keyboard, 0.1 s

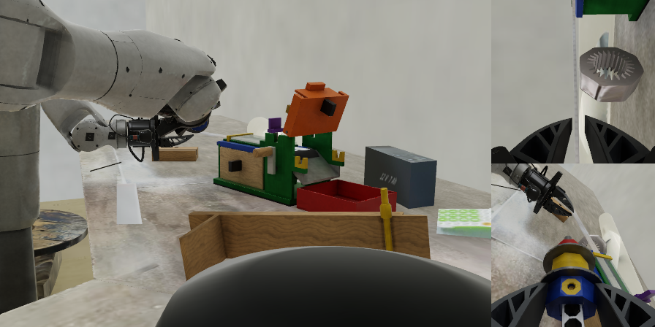R -94 115 1019, -2 31 95, 78 -59 21, 36. L -151 191 1398, 98 1 18, -1 100 0, 21. Camera 294, 0 19 98, 100 0 0

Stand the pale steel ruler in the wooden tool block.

R> x13 L> d1 x1
